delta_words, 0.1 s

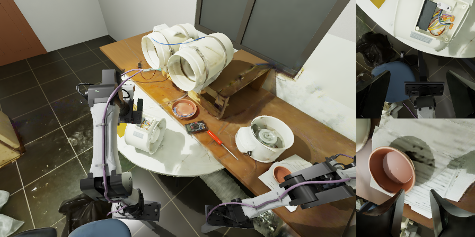R 599 755 233, -4 89 46, 76 32 -56, 39. L -195 546 407, 3 89 46, 100 -2 -4, 87. Camera 827, 2 78 62, 100 -2 0

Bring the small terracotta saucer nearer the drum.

R left 4 up 1 tipleft 1 open 1 L right 0
